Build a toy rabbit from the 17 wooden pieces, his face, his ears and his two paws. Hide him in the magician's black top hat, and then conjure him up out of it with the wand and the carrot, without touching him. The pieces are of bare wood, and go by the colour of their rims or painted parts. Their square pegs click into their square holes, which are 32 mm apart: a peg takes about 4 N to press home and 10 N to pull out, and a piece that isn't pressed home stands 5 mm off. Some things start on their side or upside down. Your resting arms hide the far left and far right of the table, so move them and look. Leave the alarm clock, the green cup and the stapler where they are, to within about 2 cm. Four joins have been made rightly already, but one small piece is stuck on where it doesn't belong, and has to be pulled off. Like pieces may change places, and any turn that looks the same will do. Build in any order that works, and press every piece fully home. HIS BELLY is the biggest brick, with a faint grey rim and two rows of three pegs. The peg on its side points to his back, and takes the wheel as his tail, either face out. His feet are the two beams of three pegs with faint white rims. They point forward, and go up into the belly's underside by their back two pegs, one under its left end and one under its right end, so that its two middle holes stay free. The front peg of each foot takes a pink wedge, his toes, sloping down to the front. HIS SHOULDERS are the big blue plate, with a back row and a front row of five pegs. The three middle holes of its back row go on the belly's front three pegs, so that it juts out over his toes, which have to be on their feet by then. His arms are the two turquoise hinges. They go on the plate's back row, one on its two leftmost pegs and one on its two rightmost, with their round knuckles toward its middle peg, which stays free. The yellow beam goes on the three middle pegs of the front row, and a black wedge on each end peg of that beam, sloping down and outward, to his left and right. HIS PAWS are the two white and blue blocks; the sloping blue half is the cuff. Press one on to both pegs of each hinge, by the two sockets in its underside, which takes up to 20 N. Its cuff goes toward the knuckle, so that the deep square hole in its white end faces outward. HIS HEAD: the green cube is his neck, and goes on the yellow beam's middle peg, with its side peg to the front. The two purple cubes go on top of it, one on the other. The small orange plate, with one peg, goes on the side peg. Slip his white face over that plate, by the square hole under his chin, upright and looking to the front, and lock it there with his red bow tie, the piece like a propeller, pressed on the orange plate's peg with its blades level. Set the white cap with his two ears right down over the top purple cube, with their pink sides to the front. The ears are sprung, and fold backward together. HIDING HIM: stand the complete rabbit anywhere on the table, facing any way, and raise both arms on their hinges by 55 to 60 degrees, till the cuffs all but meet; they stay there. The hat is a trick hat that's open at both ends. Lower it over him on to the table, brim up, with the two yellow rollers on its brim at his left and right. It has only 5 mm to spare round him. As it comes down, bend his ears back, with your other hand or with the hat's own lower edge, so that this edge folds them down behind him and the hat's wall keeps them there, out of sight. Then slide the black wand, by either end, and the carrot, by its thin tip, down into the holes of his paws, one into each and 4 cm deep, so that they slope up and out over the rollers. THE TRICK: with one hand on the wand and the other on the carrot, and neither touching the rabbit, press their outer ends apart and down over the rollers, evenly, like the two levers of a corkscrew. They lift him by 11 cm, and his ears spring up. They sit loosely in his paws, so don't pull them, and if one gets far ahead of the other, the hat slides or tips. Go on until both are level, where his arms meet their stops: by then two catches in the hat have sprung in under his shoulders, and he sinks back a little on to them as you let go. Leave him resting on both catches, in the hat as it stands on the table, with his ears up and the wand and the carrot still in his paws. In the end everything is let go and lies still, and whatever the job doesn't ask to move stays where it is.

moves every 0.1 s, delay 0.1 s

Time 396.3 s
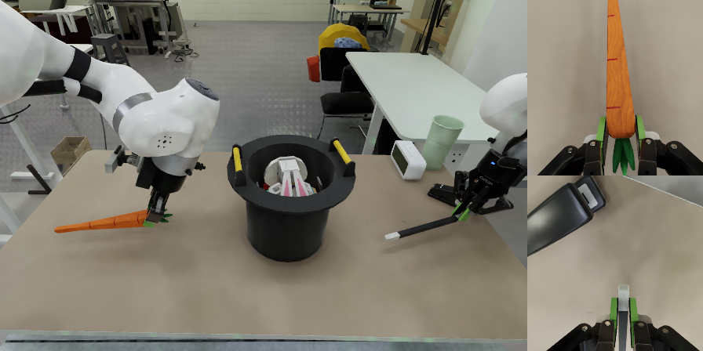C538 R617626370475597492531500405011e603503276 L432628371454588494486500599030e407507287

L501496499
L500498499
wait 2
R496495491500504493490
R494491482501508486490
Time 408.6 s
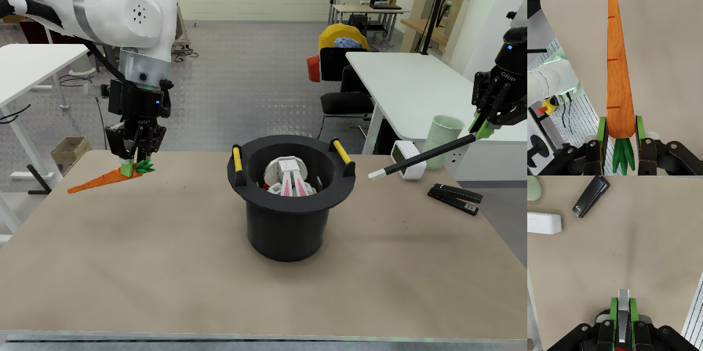C538 R597564368500600505507505400011e590506245 L433591369480590461541544580030e404507287

R484472510500499493490 L500484501493507491490
R483472510500499493490 L501484501493507491490
R481472511500499492490 L500484500494507491490
R481472510500499492490 L500484501494507491490
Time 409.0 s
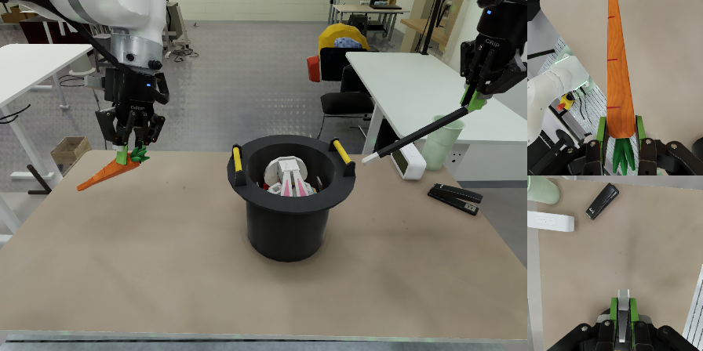C538 R590552372511599506509505401011e589505250 L433585369486588454555545570030e402508291

R480473510500499493490 L500483500494506491490
R478473510500499493490 L500483501494506491490
R477475509499499493490 L501484501494507490490
R475476508499499492490 L500484501494507490490
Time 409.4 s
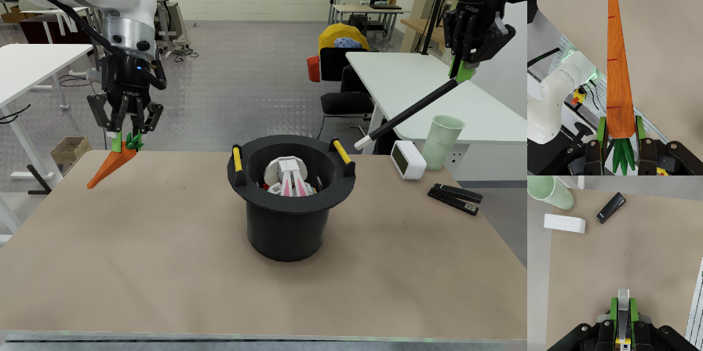C538 R581541376522597507511504401011e589504257 L434578369493585447568543560030e401509295

R474477507500499492490 L500484500495506490490
R471488502500499492490 L501482500495506489490
R466500497499499492490 L501481500495506489490
R468505496500499493490 L501484501495506490490
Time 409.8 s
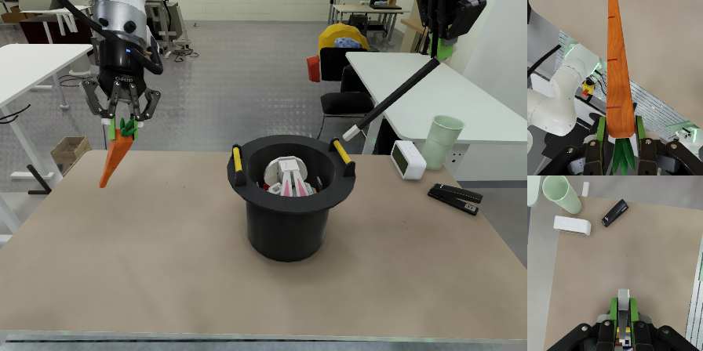C538 R569536376533594507513502401011e589503265 L434570368500581441579535550030e399511299

R473512497500499493490 L501485501496506490490
R478520496500498493490 L502484500496506489490
R476526496500498493490 L501482501496505489490
R477527497500499495490 L501483501496505489490
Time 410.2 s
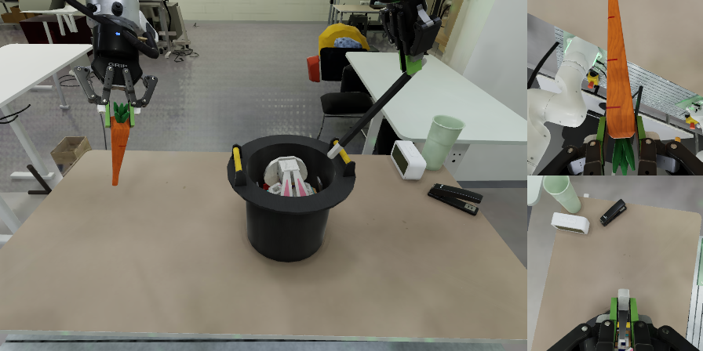C538 R559543374543590508515501401011e587504268 L435563368507577436588525540030e397513303

R480528498 L502485501496505489490
R482531500 L502484500497505489490
R489517500 L503480500496506486490
R495504499 L504476499496507483490
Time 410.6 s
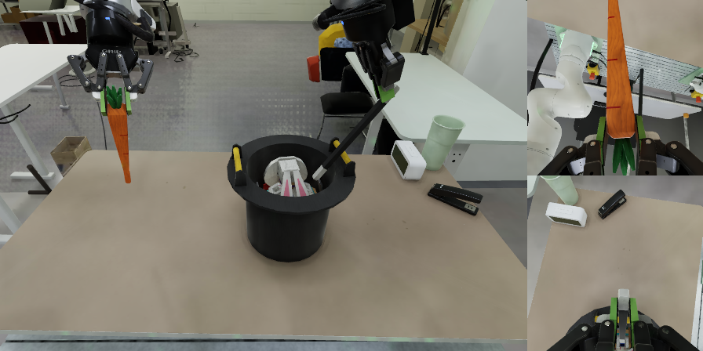C538 R553553373545589507515500401011e587504270 L435558368513572432594513532030e395515307

R499497501 L505475500496507482490
L506475500496506482490
R498501500 L508476499497506482490
L508477499497506482490
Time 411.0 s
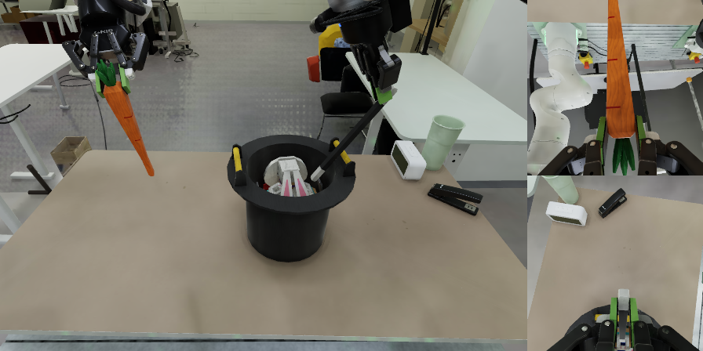C538 R552553373545589507515500401011e587504269 L438546367525561425597486521030e392519313

L509477498498505482490
L512477498498505481490
L514481497498504481490
L517483496498504482490
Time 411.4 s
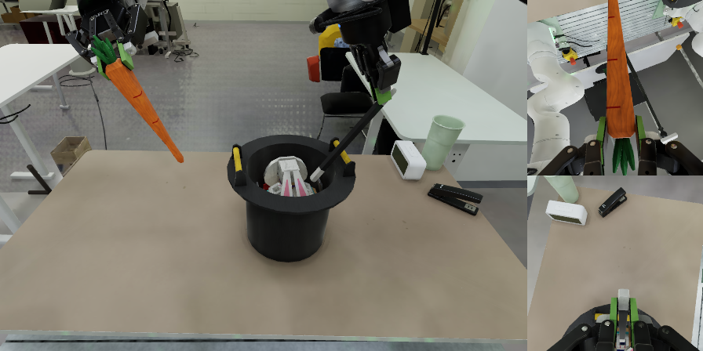C538 R552553373545589507515500401011e587504270 L443537366534550421591460514030e391522316

L525489494499502486490
L532493492500501490490e509493492
L526497493500500494490
L525500494
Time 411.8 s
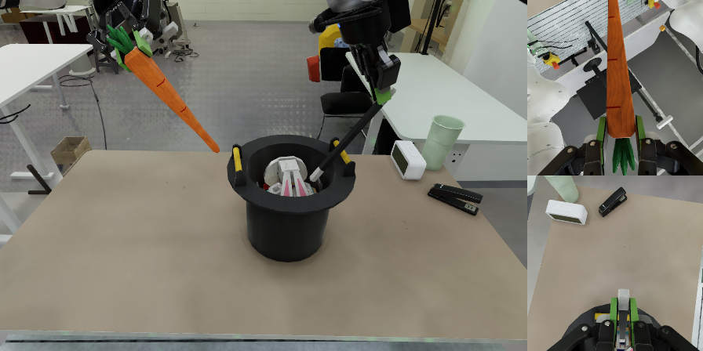C538 R552553373545589507515500401011e587504270 L455533363539544419584447512030e392521315

L527502495
L536503492
L525501494
L515512499
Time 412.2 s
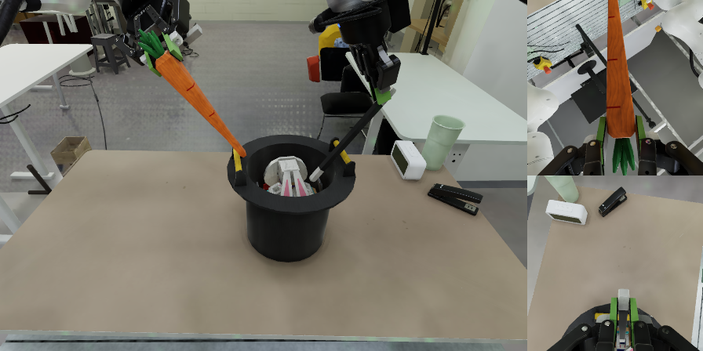C538 R552553373545589507515500401011e587504270 L466534360539544419584447512030e395519313

L512524502
L518531500
L513518499
L507512501
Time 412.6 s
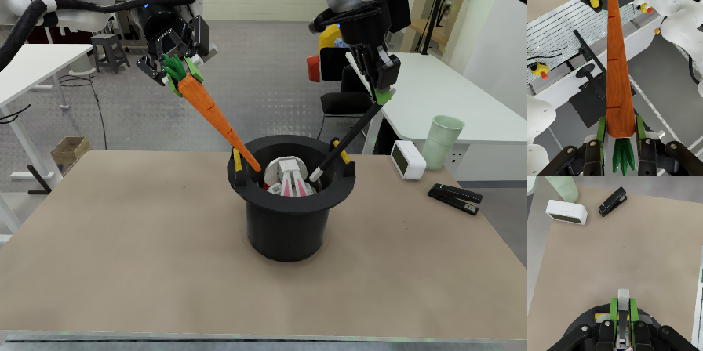C538 R552553373545589507515500401011e587504270 L472543360540543419583446513030e397519313

L506513503
L510517502
L509513502
L505509502
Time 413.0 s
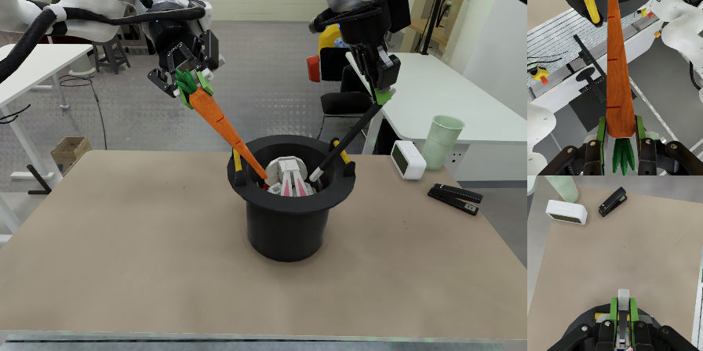C538 R552553373545589507515500401011e587504270 L475548360540543419583446513030e397519313

L503507502
L504508501
L504507501
L504507502
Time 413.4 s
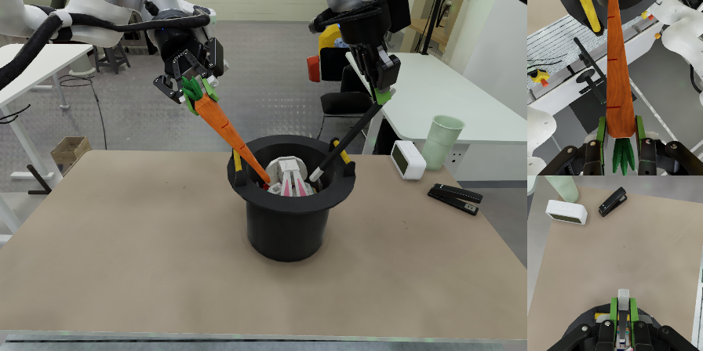C538 R552553373545589507515500401011e587504270 L476551361540543419584446513030e398519314

L504507502
L503505501
L501503501
hold
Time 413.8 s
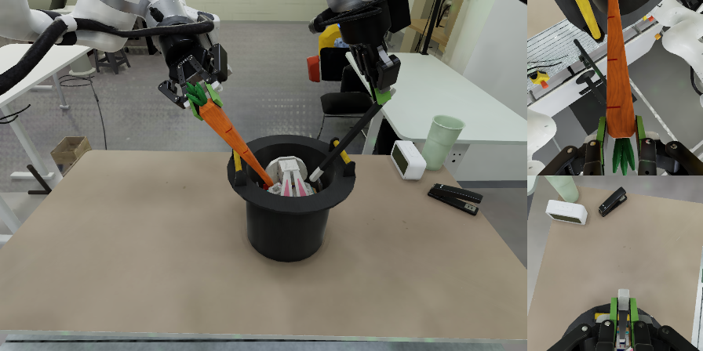C538 R552553373545589507515500401011e587504270 L478553361540543419583446513030e398520314

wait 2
R498501500 L501501501
R496502499500499499490 L502502500
R496504499 L503504500
R497505500 L504506500
R498505500 L504505500
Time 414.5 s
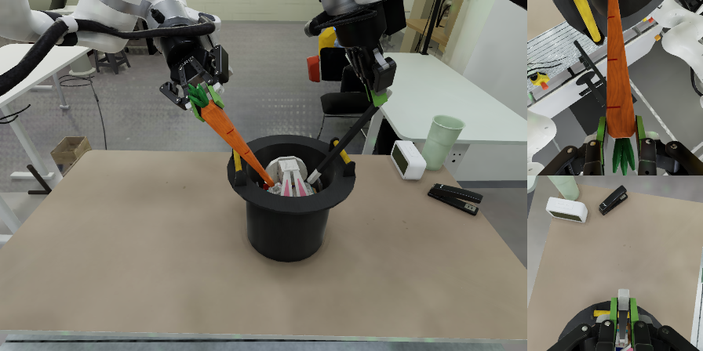C538 R550554373545589507516500401011e587504270 L478554361540543419583446513030e398520314

R498505501 L503505500
R499503500 L502504501
R499503500 L502504501
R499503500 L503503501
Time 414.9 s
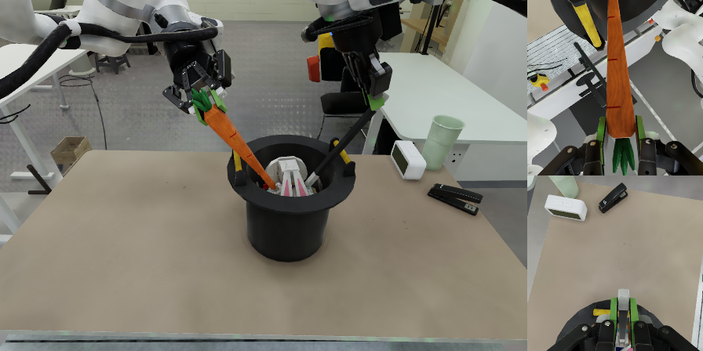C538 R549556373545589507516500401011e587504271 L479556361540543419583446513030e398520314

R498504500 L503504500
R499504500 L503504500
R499503500 L502504500
R499503500 L502503501
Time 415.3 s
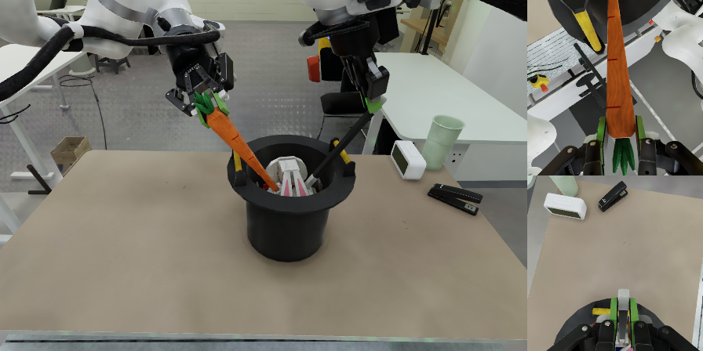C538 R549557373545589507516500401011e587504271 L480557361540543419583446513030e399520315

R498503500 L502503501
R499503500 L502503501
L502502500
hold
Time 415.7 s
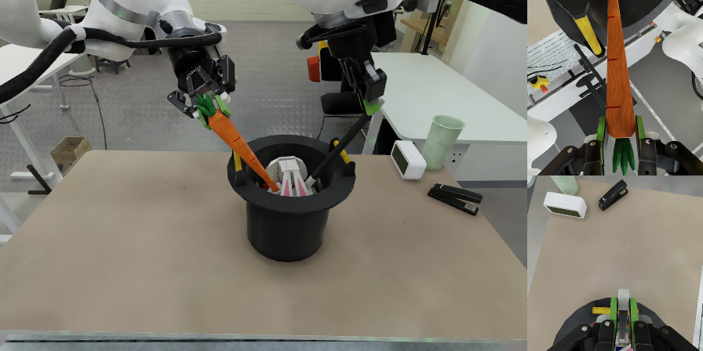C538 R548558373545589507516500401011e587504271 L481558361540543419583446513030e399520315

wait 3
R499502500 L501503500
R497505500 L502505500
R496508500 L504508500
R495509500 L505508501
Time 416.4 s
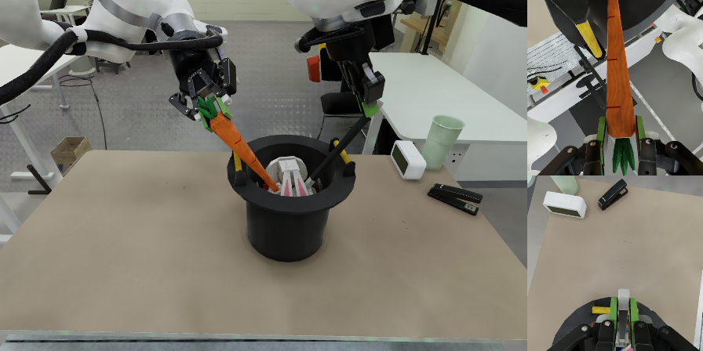C538 R547560372545589507516500401011e587504271 L482560361540543419583446513030e399521315

R495508500 L505508501
R495507500 L504507501
R497505500 L502505501
R497505500 L503505501
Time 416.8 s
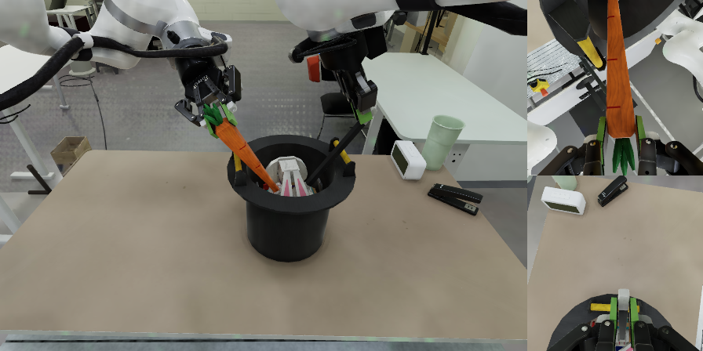C538 R545562372545589507516500401011e587504272 L483562362540543419583446513030e399521316

R496505500 L503505501
R497504500 L502504500
R498503500 L502503500
R498503500 L501503501
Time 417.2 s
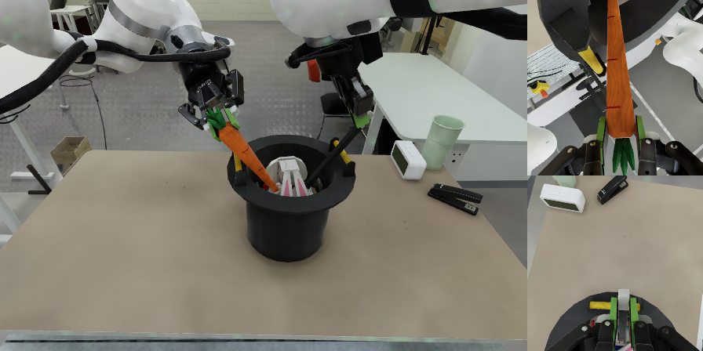C538 R545564372545589507516500401011e587504272 L484564362540543419583446513030e400522317

R497504500 L502504501
R498503500 L502503501
hold
hold
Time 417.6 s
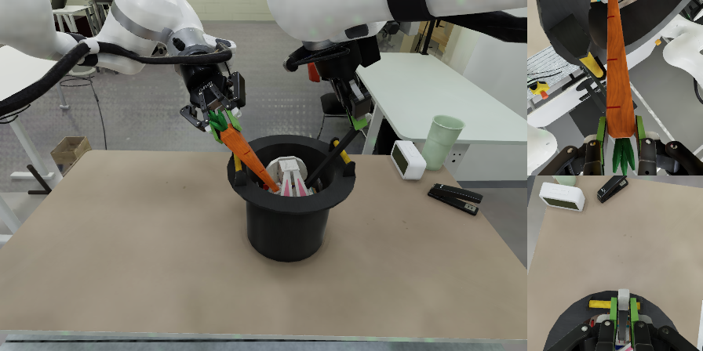C538 R544565372545589507516500401011e587504272 L485565362540543419583446513030e400522317

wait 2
R506504502499500504490 L495502499501500497490
R512507503499500508490 L491504498501500494490
R516508503499500510490 L488506497501500492490
R515507501499500509490 L489505496501500492490
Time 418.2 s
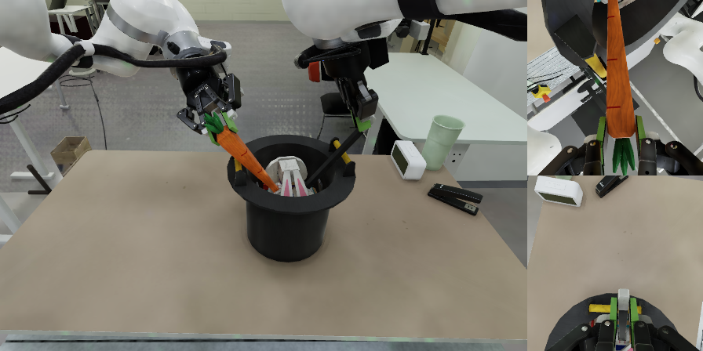C538 R547567373539592506516500401011e587504269 L482566362542542420580442511030e399521316

R509502500499500506490 L493501496501500494490
R508500501499500504490 L494499497501500496490
R508501501499500502490 L493498497501500497490
R510500501499500503490 L492497497500500496490
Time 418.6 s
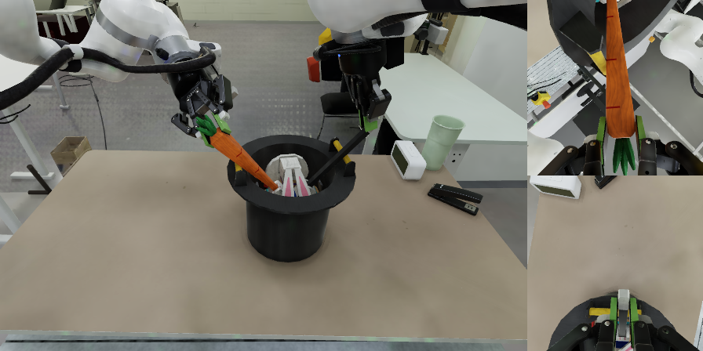C538 R550567373531595506516501401011e587504264 L480566361546540420575435511030e397519313

R512499501499500504490 L490497497500500495490
R513499502499500505490 L489497497500501495490
R514499502499500505490 L489498496501501494490
R514500502499500505490 L488498496501500494490
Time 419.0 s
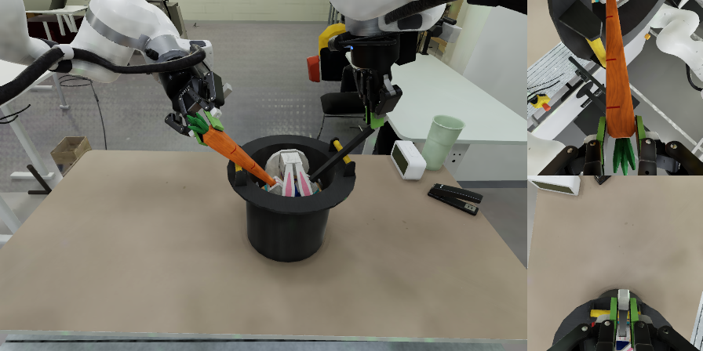C538 R553565374524597505516501401011e588504262 L476565361548537421571430510030e395518312

R515500502498500506490 L487499496501500493490
R516501502498500507490 L486499496501500492490
R517502502498500508490 L486500496501500492490
R516503502499499508490 L486501496501500491490
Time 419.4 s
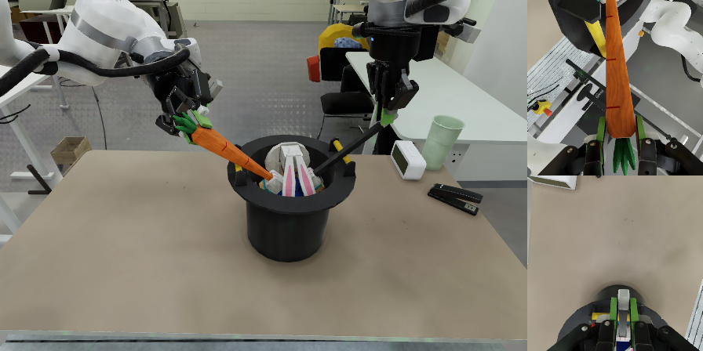C538 R558564374513599502515500401011e589504260 L471564360552533421562422509030e394516309

R516504502499499508490 L486503496502500491490
R516505502498500509490 L486504496502500491490
R516506502498500509490 L486505496501500491490
R514507502498500509490 L487505496501500491490
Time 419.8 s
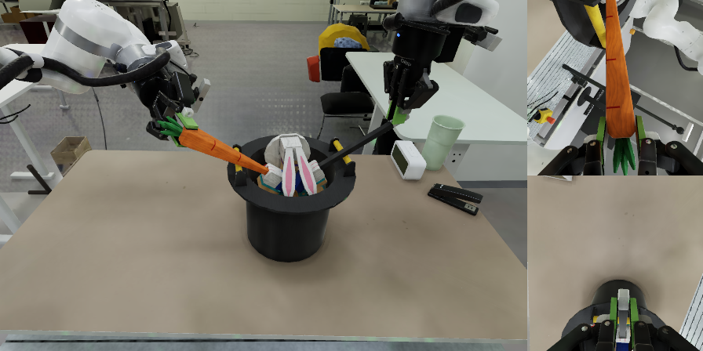C538 R563565375502600501515500401011e590503258 L466564359556528422553415507030e392515307

R513507501499500509490 L488507496501500491490
R512508501499500509490 L488507496502500491490
R512509501499499509490 L489508496502500491490
R511510501498499509490 L489509496501500490490
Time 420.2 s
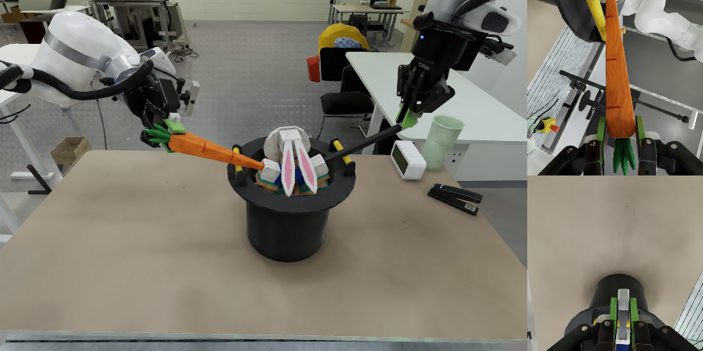C538 R568567376487599499515501401011e592503258 L461567358559522422539408504030e389516307

R510510501498500510490 L490510497501500490490
R509510501498500510490 L490510497501500491490
R508510501499499509490 L492509497501500492490
R507509501499499508490 L492509497501500492490
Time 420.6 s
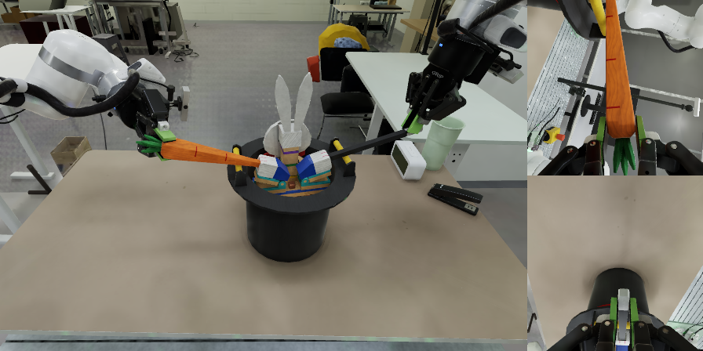C538 R572571377474596496515500401011e594503259 L457570357562515423526403503030e387517308

R506509501499500508490 L493510498501500492490
R506509500498500508490 L494509498501500493490
R505509501499500508490 L495509498501500493490
R505509501499499507490 L495510499501500493490
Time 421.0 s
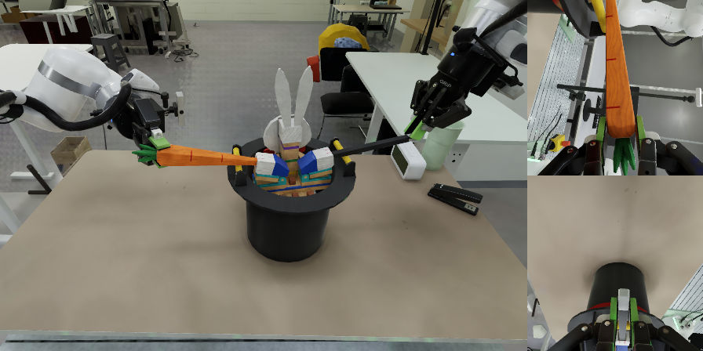C538 R575575377463593494515500401011e595503261 L455574357563509423515401501030e385518310

R504509500499499507490 L495510499501500493490
R503508500499500507490 L495509499501500494490
R503508500499500506490 L496508499501500495490
R503507500499500505490 L497508499501500495490
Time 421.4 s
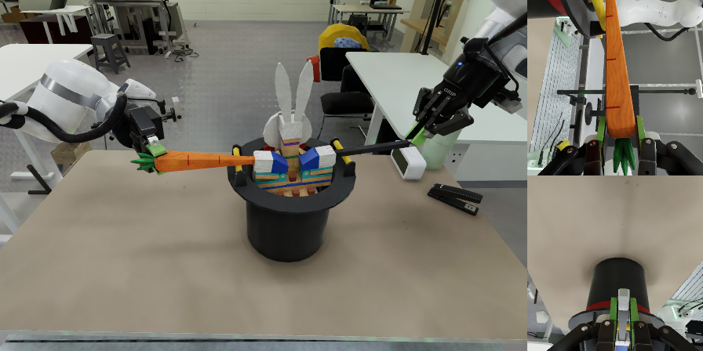C538 R576578377455589493515500401011e597502263 L454577357564504423505400500030e383520312

R502505500500499504490 L497506499501500497490
R502505500500499504490 L497506499501500497490
R502505500499500504490 L498506499501500496490
R502506500499500505490 L498507499500500496490
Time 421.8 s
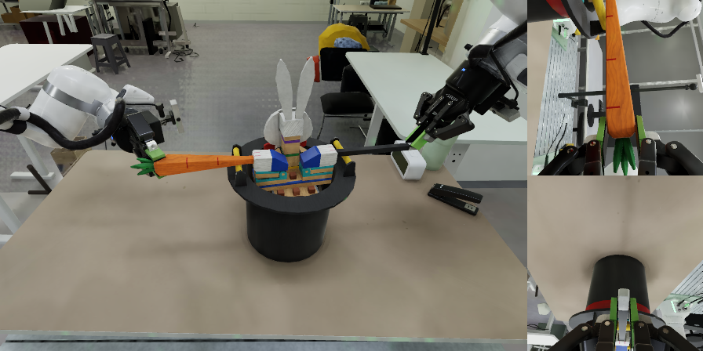C538 R576580377450586492515500401011e597502265 L453579357564501423500400498030e382521314

R501506500500500504490 L498506499500500497490
R500503500 L498503499
L499502499
hold
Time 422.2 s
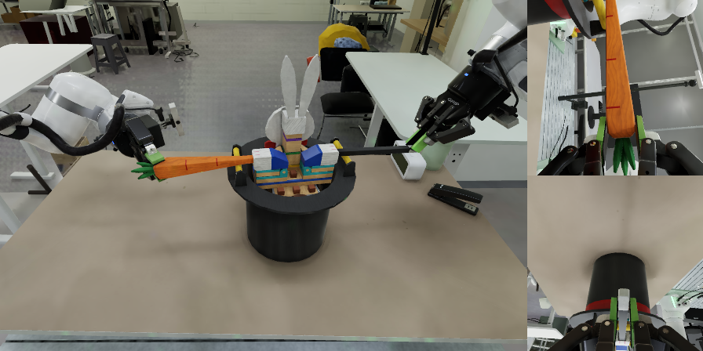C538 R577581377447584492515500401011e598502266 L453580357564499423496400498030e381522315

hold
hold
hold
hold
hold
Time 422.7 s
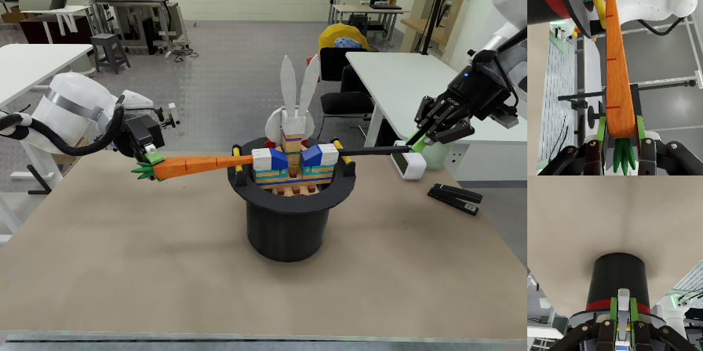C538 R577581377447584492515501401011e598502265 L452580357564499423496400498030e381522315

hold
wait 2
R499496500500500497490 L501497500499500503490
R498492500501500494490 L502492500499500507490
R497489499501500491490 L503489501499500508490
